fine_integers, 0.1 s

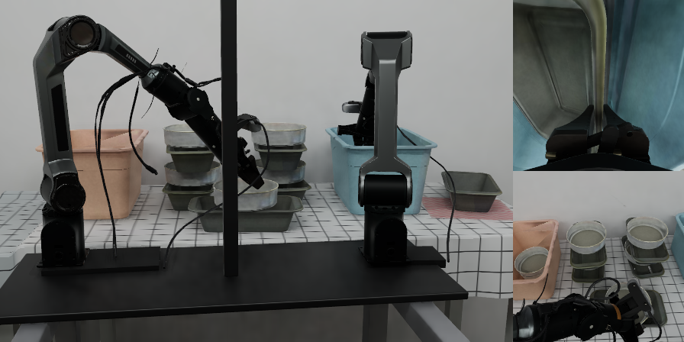R 442 -344 126, 41 10 -91, -2 99 10, 9. L 170 -59 127, 21 -60 -77, 94 33 0, 35. Camera -1043 -22 414, 98 -3 -22, -3 -100 0
44200,-34401,12645,22,27133,1431,936,16953,-5935,12658,14625,20606,-5331,3497

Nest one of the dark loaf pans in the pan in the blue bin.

44199,-34401,12644,48,27127,1449,2264,17060,-6149,11999,14784,20645,-5219,3586
